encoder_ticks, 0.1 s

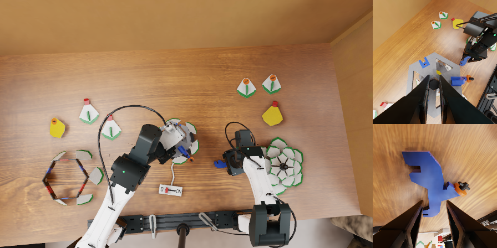R joints 0 98 52 -54 -12 75, 228 -215 19, -15 21 -97, -96 -25 10, 42. L joints -31 90 87 -51 17 18, 332 6 250, 36 -51 -78, -80 -60 3, 16. Camera 271 -28 1115, 12 -2 -99, -4 -100 1
2052,3168,2634,1437,1917,2901,42,1701,3076,3042,1465,2236,2255,16

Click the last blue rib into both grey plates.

2052,3168,2634,1437,1917,2901,41,1730,3130,3106,1403,2322,2399,14
